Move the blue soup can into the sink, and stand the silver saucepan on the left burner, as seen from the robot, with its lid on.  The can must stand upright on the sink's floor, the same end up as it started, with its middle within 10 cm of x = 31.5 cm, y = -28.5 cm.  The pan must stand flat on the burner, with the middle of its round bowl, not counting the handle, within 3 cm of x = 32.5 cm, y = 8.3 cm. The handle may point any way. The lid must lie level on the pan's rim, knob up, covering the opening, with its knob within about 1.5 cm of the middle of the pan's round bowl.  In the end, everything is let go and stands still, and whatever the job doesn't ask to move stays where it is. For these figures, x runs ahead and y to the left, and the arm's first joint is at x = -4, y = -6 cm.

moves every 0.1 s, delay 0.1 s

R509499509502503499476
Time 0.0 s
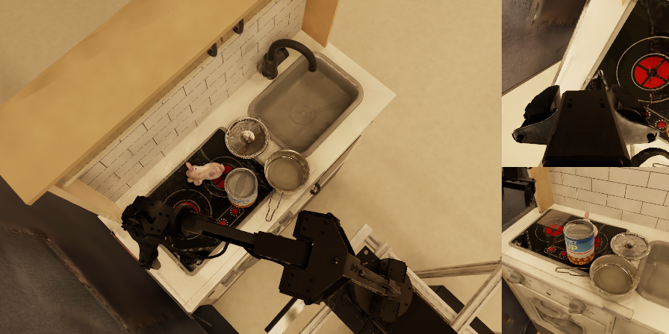C573 R456686265497597477472477407056

R519497516504508498476
R526496524504509499487
R528493527504509500500
R524495524503508499500
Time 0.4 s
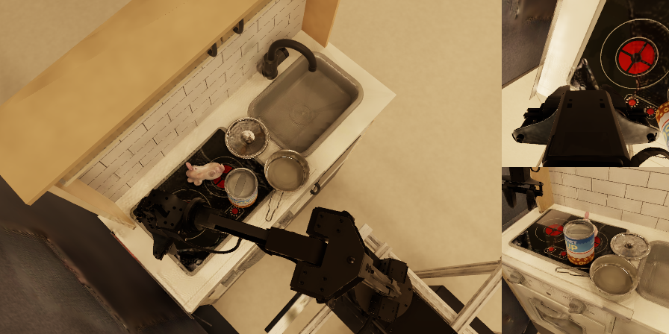C573 R463687271498598482466483408033

R524495524503508499500
R526496526503508499500
R527495527503508499500
R528496528504508499500
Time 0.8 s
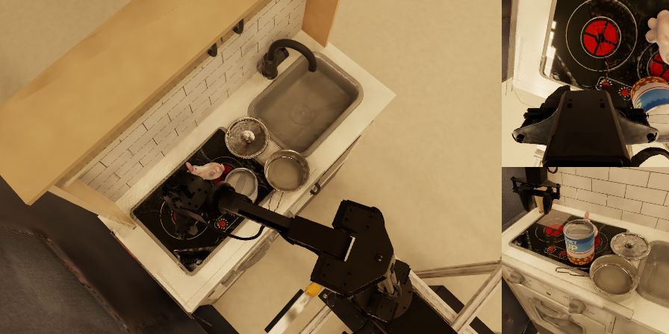C573 R472685280499599487458488410033

R529496528504508500500
R524496523502507500500
R525497524503507499500
R526498525503507499500
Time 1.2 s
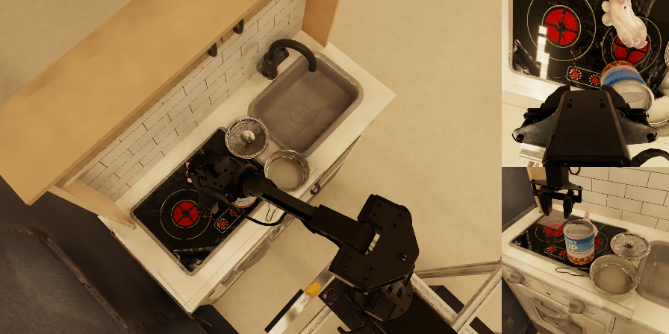C573 R482684289499600492451492413033

R521498519502507500500
R518499516502506500500
R516499515502505500500
R515499514502505499500
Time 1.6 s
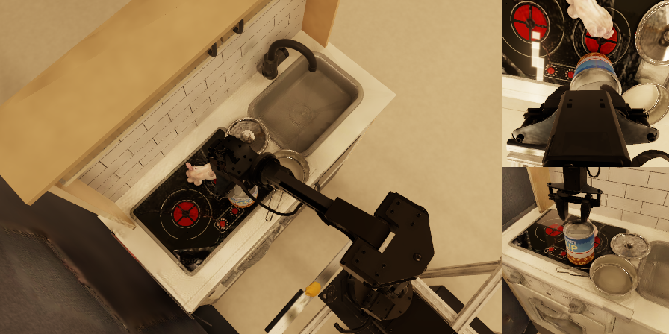C573 R490684297499600496445496417033

R513500510501505499500
R510501508501504500500
R508502507501504500500
R508502507501504500500
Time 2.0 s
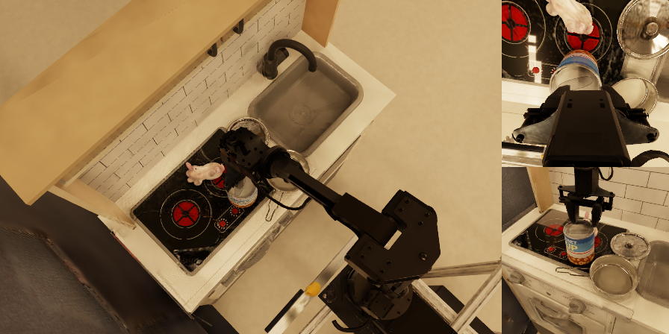C573 R493684300499600498442498419033

R507502506501504499500
R507502505501503499500
R507501506501503500500
R506502504500504500500
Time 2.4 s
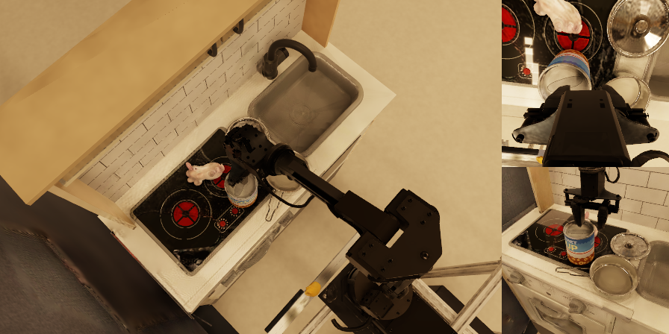C573 R496685303500600500440500420033

R503500502500503500500
hold
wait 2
R498507497
R496513495
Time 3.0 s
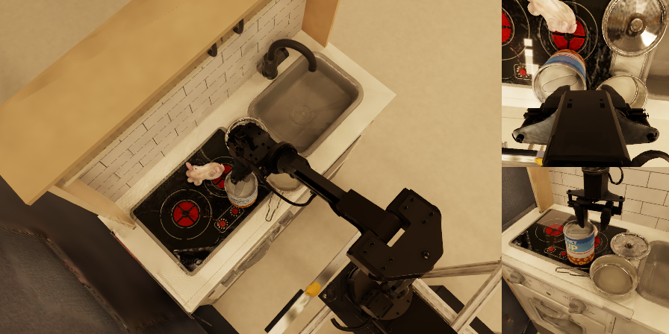C573 R496685303500600501439501421033

R496510495
R498511496
R498512497
R499513497
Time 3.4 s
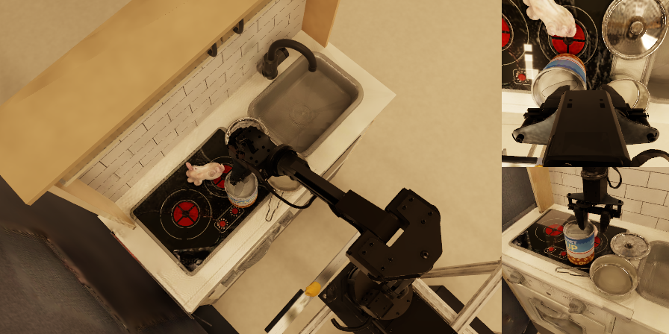C573 R496687303498600503438501421033

R499510498
R499509497
R498507497499501499467
R498504497499501499467
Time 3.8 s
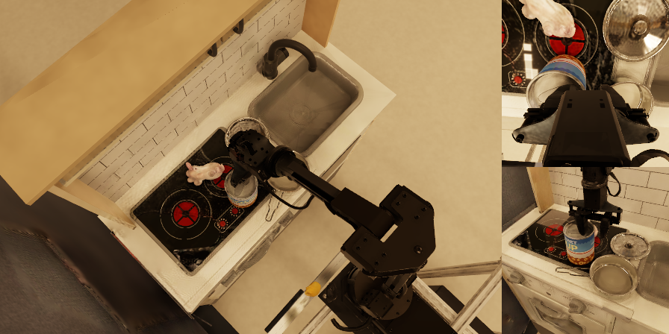C573 R496690303498600503438501421026

R499503498499500499482
R500504499
R500504498
R500504498
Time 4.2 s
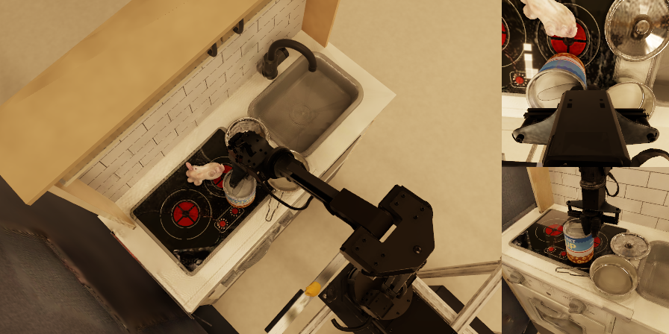C573 R496690303499600503438501421005

R499498499
R500494499
R500495499
R500497499
R499496500
R499496500
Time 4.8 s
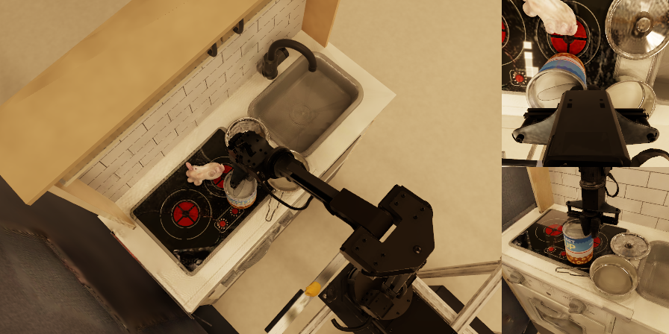C573 R496690303500600502438501422005

R499497500
R499497500
R499497500
R499498500
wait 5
R500487501
R501477501500501500496
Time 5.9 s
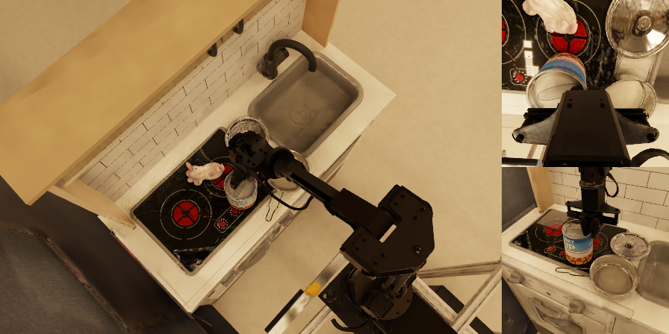C573 R496690302501600501438501422005

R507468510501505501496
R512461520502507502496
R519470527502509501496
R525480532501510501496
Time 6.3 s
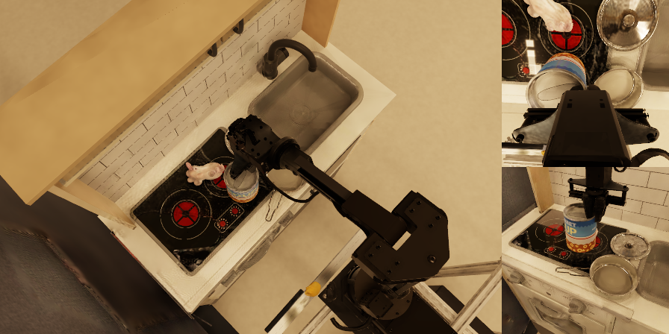C573 R498679305500600500434500425005

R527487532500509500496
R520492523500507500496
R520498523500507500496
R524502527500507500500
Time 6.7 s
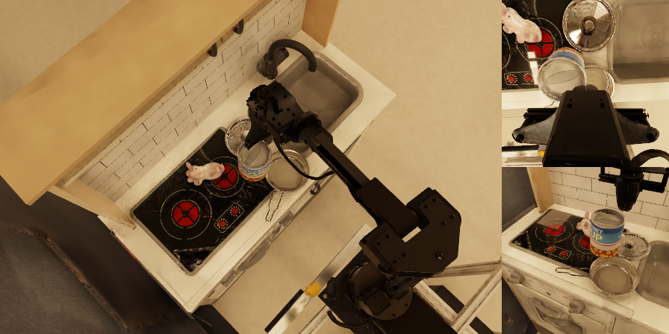C573 R505672315499600502426501433000

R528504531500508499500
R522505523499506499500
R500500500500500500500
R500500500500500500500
